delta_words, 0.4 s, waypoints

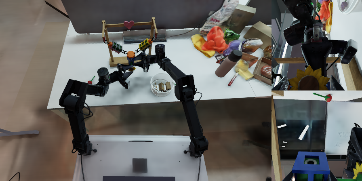R -21 729 622, -99 9 -9, 9 -2 -100, 38. L -36 712 546, 87 2 49, 0 100 -5, 51. Camera 865, -1 87 48, 100 1 0

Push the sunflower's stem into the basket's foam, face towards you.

R right 1 away 1 tipaway 0 close 38 L down 1 away 18 ccw 1 close 3
